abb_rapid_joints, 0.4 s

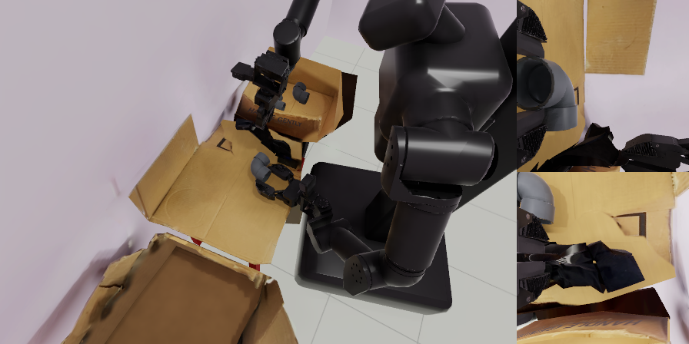R joints -89 -50 113 -124 -159 -9 -68, 354 -135 229, 9 -1 -100, -33 -95 -2, 9. L joints 2 29 -63 -74 12 -40 31, 326 16 128, 89 -44 -10, -44 -90 0, 58. Camera 231 543 1031, 11 -51 -86, -98 -21 0
T_ROB_R: MoveAbsJ [-89.1,-49.7,113.0,-123.7,-158.6,-9.1,-68.2], vmax, fine, tool0;
T_ROB_R: g_MoveTo 9.1;
T_ROB_L: MoveAbsJ [1.8,28.5,-63.4,-73.9,11.9,-40.0,31.0], vmax, fine, tool0;
T_ROB_L: g_MoveTo 58.1;

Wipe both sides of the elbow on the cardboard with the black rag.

T_ROB_R: MoveAbsJ [-88.9,-49.8,113.0,-123.8,-158.5,-9.1,-68.4], vmax, fine, tool0;
T_ROB_R: g_MoveTo 0.0;
T_ROB_L: MoveAbsJ [1.9,28.6,-63.4,-73.9,11.9,-39.9,31.1], vmax, fine, tool0;
T_ROB_L: g_MoveTo 16.9;
